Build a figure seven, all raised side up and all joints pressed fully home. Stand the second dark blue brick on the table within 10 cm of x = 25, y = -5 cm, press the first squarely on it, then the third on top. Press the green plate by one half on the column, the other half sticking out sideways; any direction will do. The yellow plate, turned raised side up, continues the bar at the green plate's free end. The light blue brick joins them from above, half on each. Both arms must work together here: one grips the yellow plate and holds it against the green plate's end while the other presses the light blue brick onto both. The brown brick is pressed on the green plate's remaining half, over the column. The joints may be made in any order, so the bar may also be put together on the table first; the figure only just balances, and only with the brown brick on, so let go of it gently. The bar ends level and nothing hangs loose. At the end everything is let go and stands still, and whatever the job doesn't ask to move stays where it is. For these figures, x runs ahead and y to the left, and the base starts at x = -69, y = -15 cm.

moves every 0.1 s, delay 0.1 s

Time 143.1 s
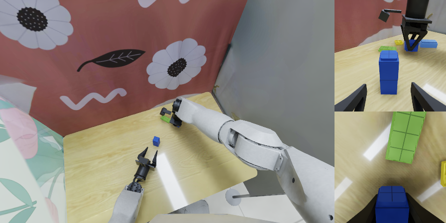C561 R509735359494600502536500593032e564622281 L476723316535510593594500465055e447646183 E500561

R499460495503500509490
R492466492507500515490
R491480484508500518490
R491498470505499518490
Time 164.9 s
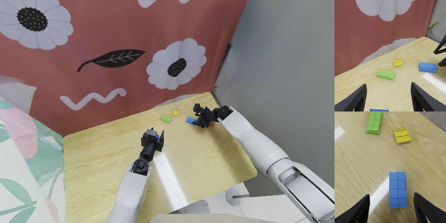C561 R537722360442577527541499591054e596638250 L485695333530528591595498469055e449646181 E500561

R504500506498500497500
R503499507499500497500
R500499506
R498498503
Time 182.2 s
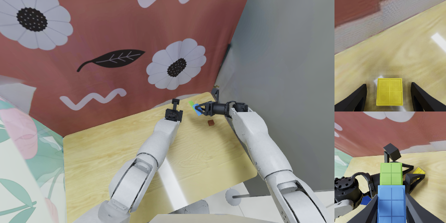C561 R536693365415541535553565554032e588643241 L511736381516572568598498479055e473638257 E500561

L495498503
L497499501
L498499501
L498499501
L498499501
L499498501
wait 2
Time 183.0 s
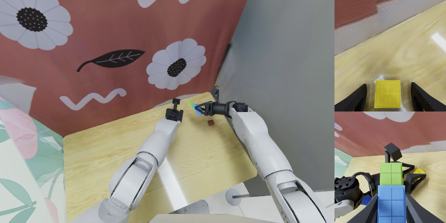C561 R536693365415541535553565554032e588643241 L510736382515571568598499479055e473637258 E500561

hold
hold
L500499500501500500467
L500499500501500500467
L500500499500500500481
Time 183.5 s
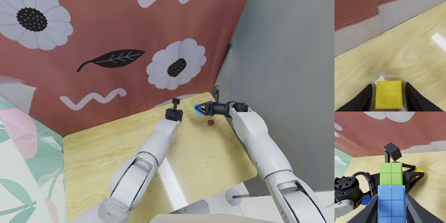C561 R536693365415541535553565554032e588643241 L510736382515571569598499479032e473637258 E500561

hold
hold
hold
hold
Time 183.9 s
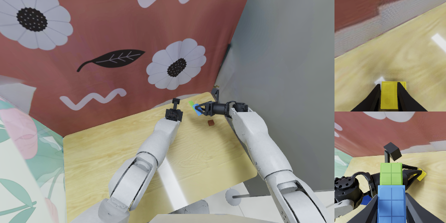C561 R536693365415541535553565554032e588643241 L510736382515571569598499479021e473637258 E500561

hold
L500490500
L500482499
L500472499
L499467497
L498471498
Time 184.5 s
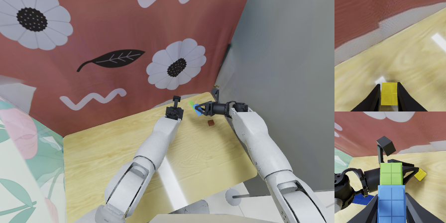C561 R536693365415541535553565554032e588643241 L511728382515571569598500479021e469640253 E500561

L495471494500499494500
L492470490500499489500
L491475490501500490500e477508479
L489484486500501487500e476507479
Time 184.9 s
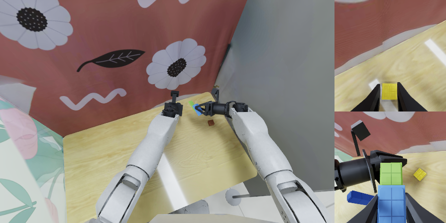C561 R536693365415541535553565554031e588643241 L509714381520569570598491480021e463644245 E500561

L487485484500501483500
L487483481501500480500
L485484481501500481500
L487484481501500481500
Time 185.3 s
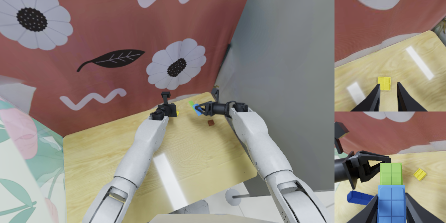C561 R536693365415541535553565554031e588643241 L504707375536561570593468480021e455647236 E500561

L488482482501500480500
L488481482502500480500
L487482482502500480500
L487483482501500480500
